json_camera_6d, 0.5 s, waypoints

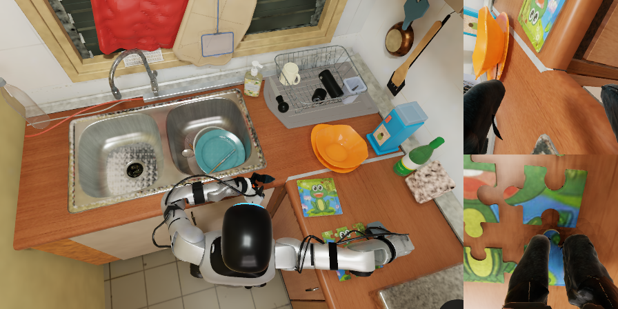R 493 345 949, -4 46 89, 96 -22 15, 12. L 133 121 1006, 87 8 48, -35 78 51, 70. Camera 1010, 2 -47 -88
{"right": {"position": [0.493, 0.345, 0.949], "rotation": [-0.260, -0.863, 0.432, 0.965, -0.216, 0.150], "gripper": 0.012}, "left": {"position": [0.133, 0.121, 1.006], "rotation": [0.338, 0.617, -0.711, -0.352, 0.784, 0.512], "gripper": 0.070}}

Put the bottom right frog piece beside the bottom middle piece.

{"right": {"position": [0.495, 0.349, 0.946], "rotation": [-0.245, -0.862, 0.443, 0.969, -0.207, 0.134], "gripper": 0.005}, "left": {"position": [0.133, 0.121, 1.006], "rotation": [0.338, 0.616, -0.711, -0.352, 0.784, 0.512], "gripper": 0.070}}
